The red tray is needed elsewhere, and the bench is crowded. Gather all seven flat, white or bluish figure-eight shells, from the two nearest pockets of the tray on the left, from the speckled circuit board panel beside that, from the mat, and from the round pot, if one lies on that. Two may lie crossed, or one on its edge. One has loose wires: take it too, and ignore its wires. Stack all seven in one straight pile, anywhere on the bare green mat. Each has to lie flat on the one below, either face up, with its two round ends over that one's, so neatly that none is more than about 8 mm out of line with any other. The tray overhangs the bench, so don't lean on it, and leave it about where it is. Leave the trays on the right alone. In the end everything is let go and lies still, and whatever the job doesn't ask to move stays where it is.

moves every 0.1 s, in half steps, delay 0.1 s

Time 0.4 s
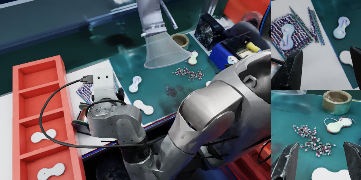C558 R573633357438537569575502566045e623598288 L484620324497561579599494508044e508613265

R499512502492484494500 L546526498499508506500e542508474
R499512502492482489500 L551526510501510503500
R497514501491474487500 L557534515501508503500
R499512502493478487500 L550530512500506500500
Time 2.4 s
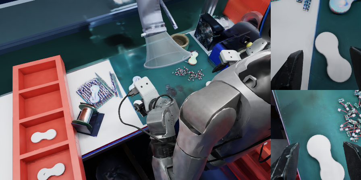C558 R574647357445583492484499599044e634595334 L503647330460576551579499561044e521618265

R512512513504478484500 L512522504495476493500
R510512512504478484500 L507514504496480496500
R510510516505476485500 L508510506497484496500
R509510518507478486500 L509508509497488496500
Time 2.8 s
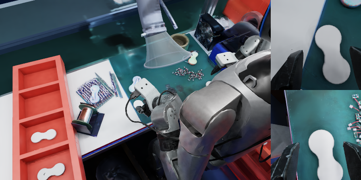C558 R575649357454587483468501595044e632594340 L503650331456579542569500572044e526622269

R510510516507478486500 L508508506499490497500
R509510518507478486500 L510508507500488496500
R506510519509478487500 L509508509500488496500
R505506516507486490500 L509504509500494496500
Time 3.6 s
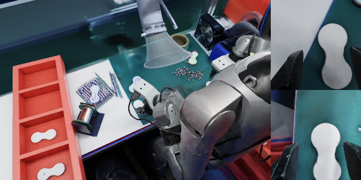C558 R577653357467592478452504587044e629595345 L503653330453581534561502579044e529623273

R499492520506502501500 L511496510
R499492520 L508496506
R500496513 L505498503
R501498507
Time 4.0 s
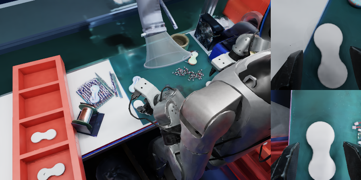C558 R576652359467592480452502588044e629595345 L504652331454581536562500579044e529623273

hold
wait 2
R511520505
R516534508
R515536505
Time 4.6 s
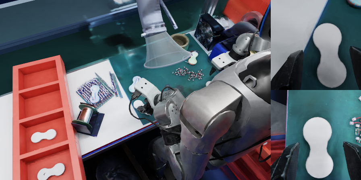C558 R578654361467592481453501588044e628595345 L504653331454581536562500579044e529623273

R508528497 L502512501
R503520495 L503522504
R502516492 L501528503
R501512494 L499524502
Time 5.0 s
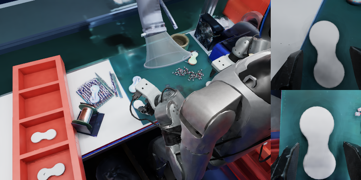C558 R579658361467593481453501588044e628596344 L505656332455581537562499578044e530623272

R499510493 L500520500
R499510493 L500518500
R499510493 L498518499
R499508493 L497516501
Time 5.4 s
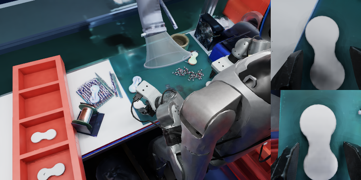C558 R580659361467593481453501588044e628597344 L506658333455581537562499578044e530623272

R497508492 L498516499
R499508493 L498512499
R499506493 L496506498
R498504495 L496504498
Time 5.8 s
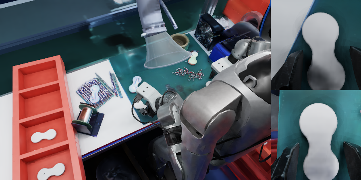C558 R580660361467593481453501588044e628597344 L506660333455581537562499578044e530623272

R496502494 L496502498
R497502492 L496502498
R497502492 L496502498
R496502494 L496502498
R498502495
R498502495
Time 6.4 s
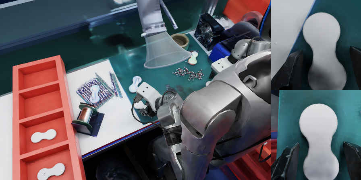C558 R580660361467592481452501588044e628597344 L506660333455581536562499579044e530623272

R500502496
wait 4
R499500497499500502460 L500500500499500502460
R499500497499500502460 L500500500499500502460
R504500497498500499471 L499502497500500500471
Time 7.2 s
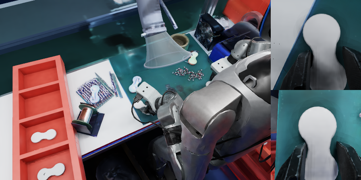C558 R579660361466592481452500588022e628597344 L505660333454581537562500579021e530623272

R504500500499500497479 L502504496498500499479
R504500500499502497479 L504502497498500499480
R504500500499502497479 L504502497498500499480
L504502497
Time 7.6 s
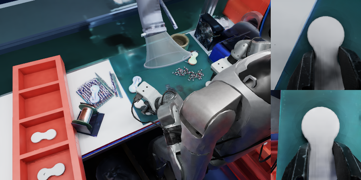C558 R579660360466592480452501588022e628597344 L505660333454581537562500579021e530623272

L502502496
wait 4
R501472503 L500472500
R501444503 L500444500
R492450503 L500450504
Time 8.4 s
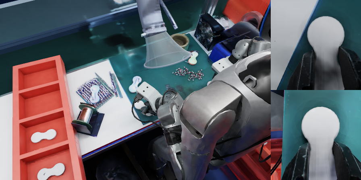C558 R582657360469593480453504588022e628596344 L506657331453582533562504579021e530623273

R483470503503498508490 L499466511509500500490
R485490504504498506490 L500486509507500499490
R488492505504498506490 L499490511507500499490
R490492506504498504490 L499490511507500499490
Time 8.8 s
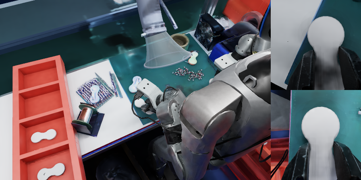C558 R581654360468593479453504588022e630594344 L506654331454582534562503578021e531624274

R490492506504498504490 L499490511507500499490
R491494504 L500492509
R493496505 L499494506
R496498504 L498496504
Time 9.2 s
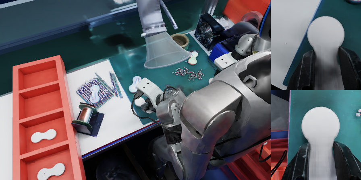C558 R580653360467592480453502588022e630594344 L506653332454581536562500578021e531624274

R496498503
hold
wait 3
L502496501500510500490
L502492501500518500490
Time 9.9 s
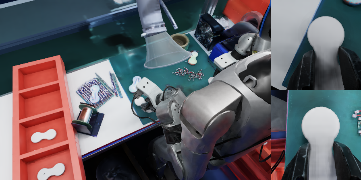C558 R579653360467592481452501588022e630594344 L505653333455581538564500577021e528623273

L504490500501532503490
L508490502502540501490
L511490501502546501490
L513492500503546499490
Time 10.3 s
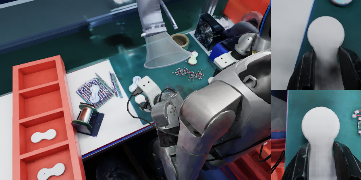C558 R579653360467592481452501588022e630594344 L506651333463580548579500562021e523621270

L514496498501546498490
L514498498501544498490
L514498498502544501490
L512500499502544501490
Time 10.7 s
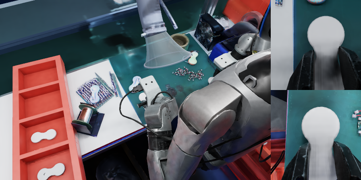C558 R579653360467592481452501588022e629594344 L509650333480579558593498536021e514616266

L509500500504544502490
L511500501504542502490
L511500501504542502490
L512500504504542502490
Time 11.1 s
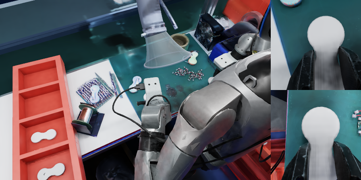C558 R579653360467592481452501588022e629594344 L512650333497578563600498508021e505610263

L508502502503542504490
L508504502501542503490
L507504504503542504490
L507504504503542504490
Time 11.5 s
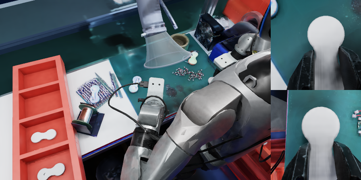C558 R579653360467592481452501588022e629594344 L516650333515577562598497479021e499604264

L505506503502542505490
L504506502499542506490
L502506501499542506490
L500508500497542505490
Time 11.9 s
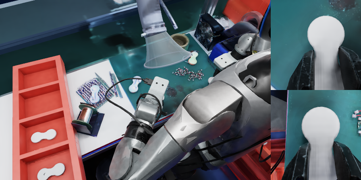C558 R579653360467592481452501588022e629594344 L519650333531577555588498453021e494599267

L497508501499544506490
L497510501499544506490
L496512498499544506490
L496512500499542506490
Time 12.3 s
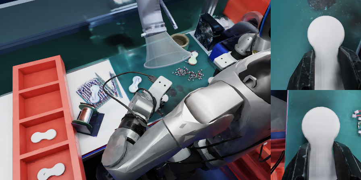C558 R579653360467592481452501588022e629594344 L522651333546577544571498430021e491598272

L492512498498542508490
L491512500498542508490
L491514500498544508490
L492514503499544506490
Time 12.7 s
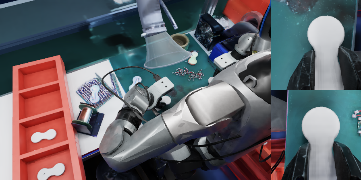C558 R579653360467592481452501588022e629594344 L524653333556579526545498411021e489599278

L488518501501544507490
L488520501501542507490
L486520502501526507490
L484518505501510507490
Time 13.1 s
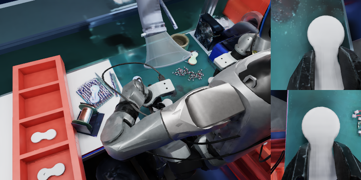C558 R579653360467592481452501588022e629594344 L524656332559579513524498403021e489600283

L483516507
L484514510503498504490
L485508513503496504490
L485506513504496504490
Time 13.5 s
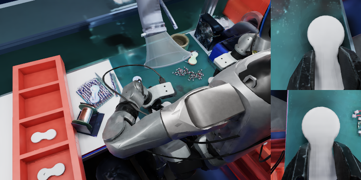C558 R579653360467592481452501588022e629594344 L524658331559580512523497403021e489602284

L485508513504496504490
L485506513503496504490
L486504511
L484500510503496504490
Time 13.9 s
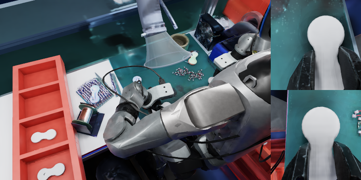C558 R579653360467592481452501588022e629594344 L524659332559580512523497403021e490602284

L486500511503496504490
L486500511503496504490
L484500510502496505490
L486500511502496505490
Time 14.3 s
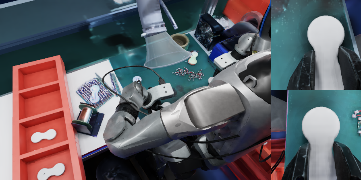C558 R579653360467592481452501588022e629594344 L524659332559580512523498403021e490602284

L489500508
L493498505
L498498504
hold
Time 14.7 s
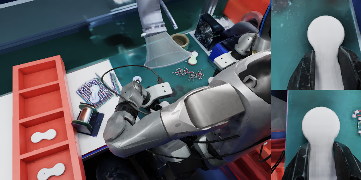C558 R579653360467592481452501588022e629594344 L522659333558581513524498403021e490602284

hold
hold
hold
L500498500501500498526
L500500500501500498526
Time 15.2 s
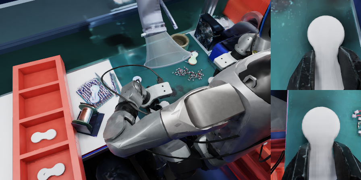C558 R579653360467592481452501588022e629594344 L522659333557581513524499403025e490602284

L500500500500500500520
hold
hold
hold
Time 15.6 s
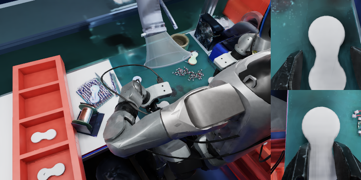C558 R579653360467592481452501588022e629594344 L522659333557581514525499403045e490602284

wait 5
L501486498
L501472498
L477460506504496497500
L453454514506492496500
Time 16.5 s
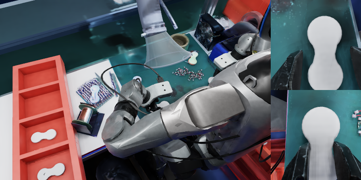C558 R579653360467592481452501588022e629594344 L519655333556581514525500403045e488600283

L452462516506492496500
L444474519505486498500
L433482522503482499500
L417484523502478501500
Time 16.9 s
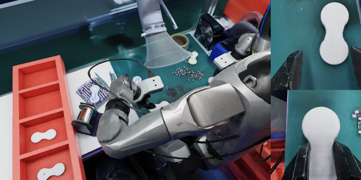C558 R579653360467592481452501588022e629594344 L511652335555581519531501405045e487597283

L439486519503484499500
L439488519499478502500
L430490523496470503500
L434492521496470503500
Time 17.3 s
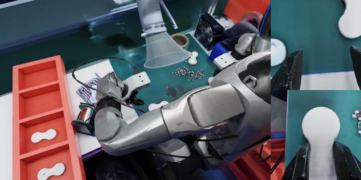C558 R579653361467592481452501588022e629594344 L500650338552582525542501409045e486595284

L435494519494464504500
L438494521492460503500
R494480495497506505490 L435494523491452504500
R490458488495514511490 L436496521491450504500
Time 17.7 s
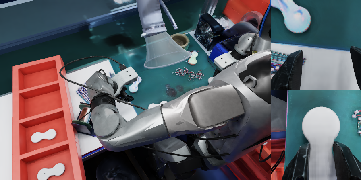C558 R579651360465592481454501589022e630593343 L488650341541586531563497423045e486595286

R473444473490522520490 L441498520492452503500
R458442463488526523490 L445498517494454504500
R462454470492520521490 L460498513496466503500
R456462467494512513490 L463496511496470503500
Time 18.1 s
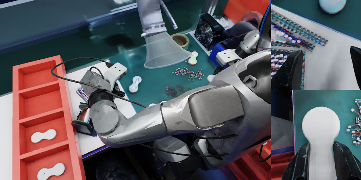C558 R574643356453586482465501594022e632593342 L481651343532588535578496438045e486595288

R448468461496506509490 L462496513496468503500
R446472455495502506490 L462496513496468503500e503510513
R448486452494492499490 L461498512496464503500e504512515
R442496451495484493490 L453498513495462506500
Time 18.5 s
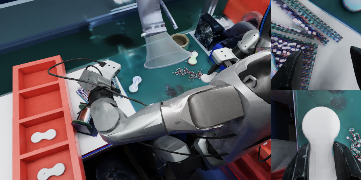C558 R563637350448583482466499594022e627596345 L477651345525589538588495452045e486595290

R455504455496484489490 L456498507493466505500
R462518452497486487490 L462498508496470504500
R459526453499488488490 L462500505496470504500
R446528451500484491490 L462500508494468504500
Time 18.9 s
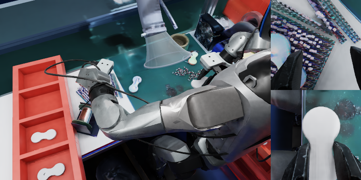C558 R552637342452584475456501590022e615602352 L471651347516591538595496469045e486596293

R450532453500488491490 L462500508493466505500
R450534453502492492490 L462502505493466505500
R453532456503496495490 L463504502493470505500
R469526473504498496490 L470502501495478502500
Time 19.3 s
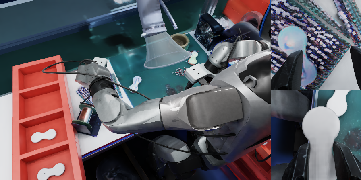C558 R542642333456585471450503586022e601607353 L466652348507593536599497487045e487597297

R475520479 L475502501496482503500
R473514478503498499490 L478502500496484503500
R471512477 L481502502496484503500
R478512482 L481500502496486503500
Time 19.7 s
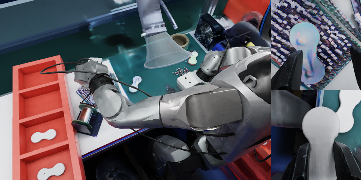C558 R537645329458586472450503586022e594610351 L463652349503594534600498497045e487597300

R480508486503496499490 L484500501496488503500
R484506487e479498501 L486498502496490503500
R487506489 L488498501499492502500
R489506481 L488498501499494502500
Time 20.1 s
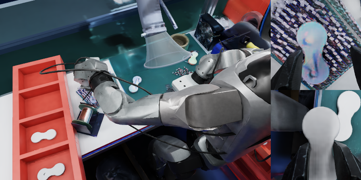C558 R534646328458587474449501586022e590611350 L461653349501594533600498503045e488596302

R488504483 L490498502499494502500
R489504486 L489498504499494502500
R493504487 L491498504
R494502490 L492498503
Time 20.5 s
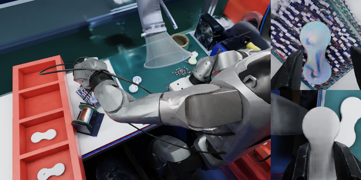C558 R532646326458587473449502586022e588611350 L460653349500595532600498506045e488596303

R497502492 L495498502
R498500495 L496496503
R498500495 L496496503
R498500495 L496496503
R499500493 L496496503
R500500496
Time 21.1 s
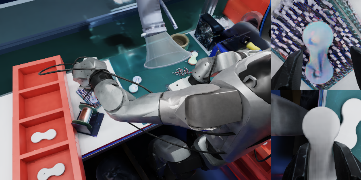C558 R532647326458587473449502586022e587611349 L460653349499595532600499506045e488596303

hold
hold
hold
R492500503504504497490
R485504508506508492490
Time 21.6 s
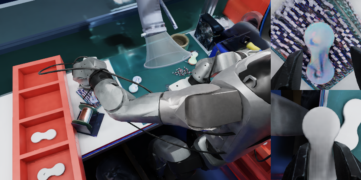C558 R531646325459587473448502586022e585611349 L459653349499595532600499506045e488596303

R487506512506512487490
R492508516505512489490
R493508514505512489490
R490508511504512488490
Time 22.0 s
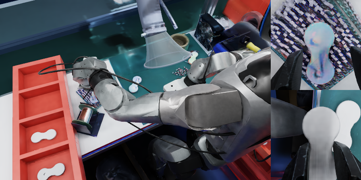C558 R529647327461590479453500588022e581610349 L459653349499595532600499506045e488596303

R484508510504514484490
R480510508500516482490
R477518511496522491490
R473524518494526499490
